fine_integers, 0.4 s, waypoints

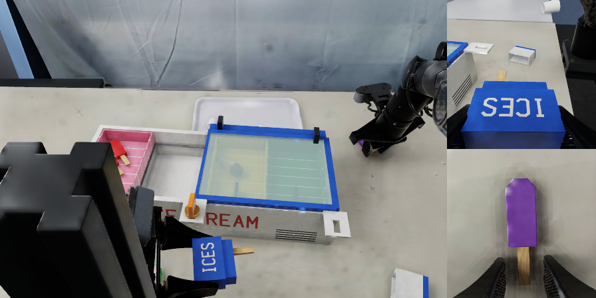R 506 -357 14, 25 9 -96, 34 -94 0, 29. L 136 -15 127, 13 -95 -27, -99 -13 -4, 63. Camera -157 -48 592, 75 2 -66, 3 -100 0
50566,-35745,1397,-30235,-5368,-4135,2938,13581,-1519,12748,15063,-13609,11784,6324

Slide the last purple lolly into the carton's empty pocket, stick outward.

50534,-35756,1396,-30264,-5333,-4120,0,13585,-1518,12746,15065,-13607,11785,2278
